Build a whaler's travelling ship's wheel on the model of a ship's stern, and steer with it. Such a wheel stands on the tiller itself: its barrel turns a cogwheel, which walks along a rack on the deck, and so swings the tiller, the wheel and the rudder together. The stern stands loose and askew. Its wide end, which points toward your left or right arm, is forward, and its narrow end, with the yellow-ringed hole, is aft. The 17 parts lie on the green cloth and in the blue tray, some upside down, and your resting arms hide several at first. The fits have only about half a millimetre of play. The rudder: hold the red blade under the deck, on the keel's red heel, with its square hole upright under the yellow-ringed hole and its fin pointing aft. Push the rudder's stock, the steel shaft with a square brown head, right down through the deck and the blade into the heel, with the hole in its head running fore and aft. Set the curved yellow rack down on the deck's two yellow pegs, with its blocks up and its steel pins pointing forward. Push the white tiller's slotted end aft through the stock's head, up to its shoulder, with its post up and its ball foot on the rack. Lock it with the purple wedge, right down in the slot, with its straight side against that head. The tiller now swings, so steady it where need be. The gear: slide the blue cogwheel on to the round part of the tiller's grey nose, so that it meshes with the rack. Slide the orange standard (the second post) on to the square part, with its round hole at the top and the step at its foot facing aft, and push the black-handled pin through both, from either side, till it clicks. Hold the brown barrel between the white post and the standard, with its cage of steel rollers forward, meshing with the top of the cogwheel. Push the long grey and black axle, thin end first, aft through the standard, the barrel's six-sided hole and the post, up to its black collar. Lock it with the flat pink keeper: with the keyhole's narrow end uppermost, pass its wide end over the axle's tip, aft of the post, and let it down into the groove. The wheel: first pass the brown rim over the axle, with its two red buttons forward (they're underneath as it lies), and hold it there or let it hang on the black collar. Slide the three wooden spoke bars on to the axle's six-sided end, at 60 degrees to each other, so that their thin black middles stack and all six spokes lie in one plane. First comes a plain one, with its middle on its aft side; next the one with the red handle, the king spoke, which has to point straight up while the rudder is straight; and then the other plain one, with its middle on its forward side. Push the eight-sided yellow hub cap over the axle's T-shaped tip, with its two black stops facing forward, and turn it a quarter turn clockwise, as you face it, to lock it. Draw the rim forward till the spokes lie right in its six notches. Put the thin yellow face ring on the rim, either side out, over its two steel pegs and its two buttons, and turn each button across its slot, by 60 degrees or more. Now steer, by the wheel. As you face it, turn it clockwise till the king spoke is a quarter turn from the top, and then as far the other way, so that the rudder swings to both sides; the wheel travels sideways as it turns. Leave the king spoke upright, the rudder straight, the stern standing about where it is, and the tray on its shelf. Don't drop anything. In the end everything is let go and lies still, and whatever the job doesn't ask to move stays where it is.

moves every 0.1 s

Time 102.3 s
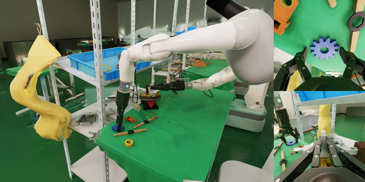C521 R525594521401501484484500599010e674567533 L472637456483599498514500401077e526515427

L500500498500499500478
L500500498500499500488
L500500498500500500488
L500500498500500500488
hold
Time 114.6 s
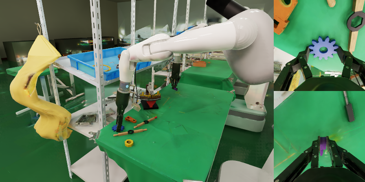C521 R586626605496600496589505545016e625501578 L472637456483599498515500401072e526515426

R482489492491492512490
R482491488491492513490
R479491486491492513490
R478490485492492514490
R477490482492493515490
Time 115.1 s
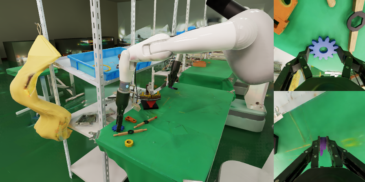C521 R575621598474594479575533557016e628507579 L472637456483599498515500401072e526515426

R479489483493493516490
R480490483494493516490
R479489482496493517490
R480489483496493517490
R481488484498493517490
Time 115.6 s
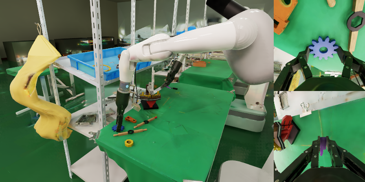C521 R564615589452581467552557564016e635514580 L472637456483599498515500401072e526515426

R479487482498493517490
R479485483500493518490
R480485484501494518490
R480485485503495518490
R480485484504495517490
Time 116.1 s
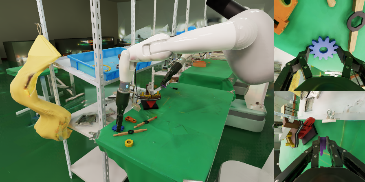C521 R552608579433563461522568570016e648519580 L472637456483599498515500401072e526515426

R481482481507497517490
R481478477509498516490
R481468477511499516490
R478461480512499515490
R476462486511498515490
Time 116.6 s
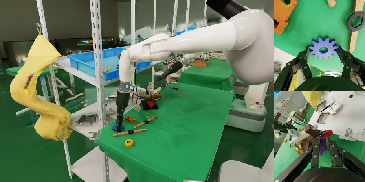C521 R541593566419548466500557582016e666518580 L472637456483599498515500401072e526515426

R475466489511496515490
R474477493509496515490
R471483493508495516490
R473491491508496516490
R475493489509497516490
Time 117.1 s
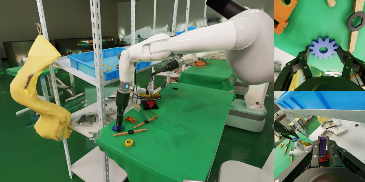C521 R528583563411531467480539590016e665527577 L472637456483599498515500401072e526515426

R482496488510501514490
R486495488510503514490
R492497487511505512490
R495497487512507511490
R498498491506504506490
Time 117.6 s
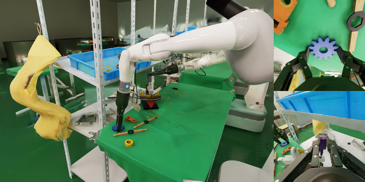C521 R522580556404515477479511597016e670543567 L472637456483599498515500401072e526515426

R498501493505504505490
R497499495508505506490
R499502491504503504490
R499504497
R500506500501501501490
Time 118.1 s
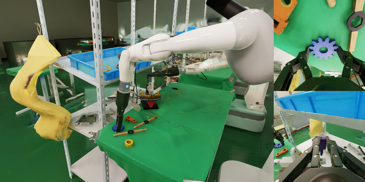C521 R521581553402510483483503599016e672551560 L472637456483599498515500401072e526515426

R500508499
R500509498501500500490
R500508499
R500505500
Re501504495
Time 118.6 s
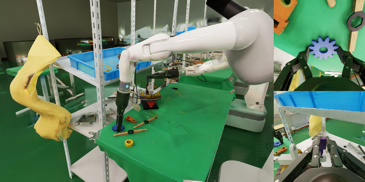C521 R521584553402510484484502599016e671553558 L472637456483599498515500401072e526515426

Re501504496
hold
hold
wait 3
R501502499501501500490
R501504499
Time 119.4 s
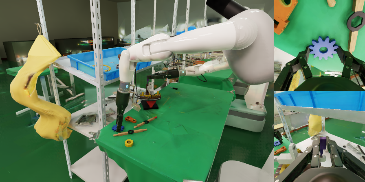C521 R521584553402510484484501599016e672554556 L472637456483599498515500401072e526515426

R500505498
R500504500501500500490
R500503500
R501502500
R500502500
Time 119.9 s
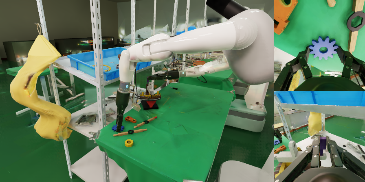C521 R521586553402510484484500599016e671555555 L472637456483599498515500401072e526515426

R499502500
R498503500
R499503500
R500504500
R500503500
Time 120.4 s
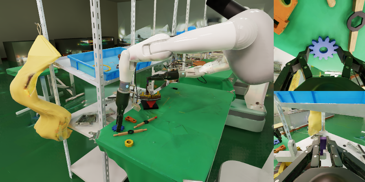C521 R521587553402510484484500599016e671556555 L472637456483599498515500401072e526515426

R500502500
hold
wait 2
R500503500
R501505499
R501506499500501501490
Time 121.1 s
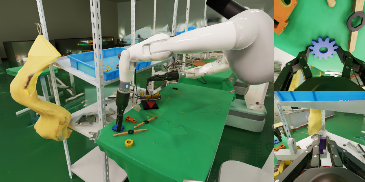C521 R521588552402510484484500599016e670556554 L472637456483599498515500401072e526515426

R501507499
R500508499
R500506500
R500506500
R500506500
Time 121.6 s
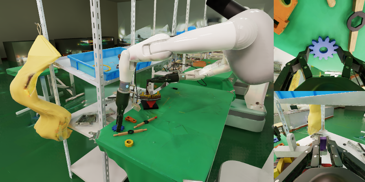C521 R521592552402509485485500599016e669559551 L472637456483599498515500401072e526515426

R500506499
R500505499
R500503499
hold
hold
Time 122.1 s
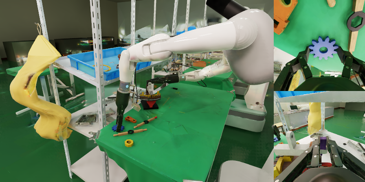C521 R521593552401509485485500599016e668559551 L472637456483599498515500401072e525515426

hold
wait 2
R500502500500500500514 L500489500
R500501500500500500514 L500477500
R500501500500500500512 L502476503503497500490
L506482504506495498490
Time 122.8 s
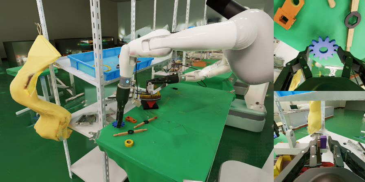C521 R521594552402509485485500599028e669559551 L473630457484599500517503402072e525511421

R511497502 L512488507510492496490
R523496504 L515491511513489496490
R531498509499500498509 L518492513515488495490
R532498512499500497509 L519492513515488494490
R528501520497500493506 L519493513514489494490
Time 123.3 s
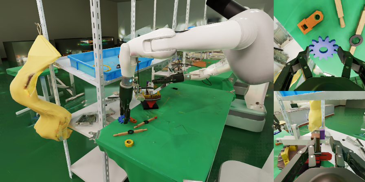C521 R534594555402513485485503599036e678554553 L482625463491597521537523410072e526510405

R525506526495501488500 L519493513513490495490
R517505523497501490500 L513495509509493497490
R517506523497501490500 L512495508508493497490
R519507525496502489500 L515494511510492495490
R519505530497503489500 L515494510509492495490
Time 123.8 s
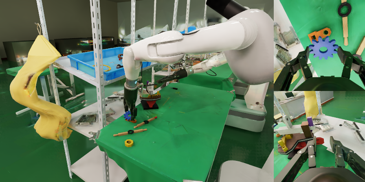C521 R543598566406529485488513599036e684539564 L489623468494593536549534420072e529512393

R519506527497503488500 L514494510509492495490
R520506529497503487500 L516493513510492495490
R519506528498502489500 L514495510509492496490
R520506527498503489500 L515494511509492496490
R522507527497504487500 L515493512510492494490
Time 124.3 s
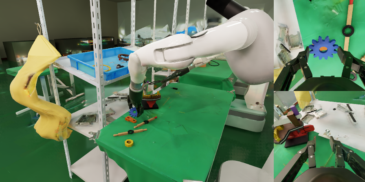C521 R555603579414550487499523597036e684521573 L498619475496586551564541436072e534515383

R519505527499504489500 L514494510509493495490
R519504527499504489500 L514494510509492495490
R522506526498505488500 L516493512510492494490
R520504526500504489500 L513493510509493494490
R522505524500505489500 L512493511509493493490
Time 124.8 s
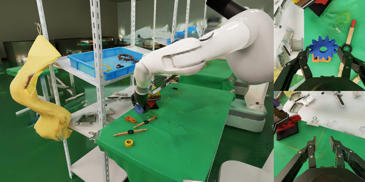C521 R565607592426566492513527595036e682510577 L505616481497577564576543452072e540518375

R524506526499506488500 L513492513510492492490
R521505522500504489500 L512494511509493493490
R521505522500505489500 L512494511509494493490
R524506524499507488500 L512493513510493491490
R521504521500505490500 L510495510508493492490
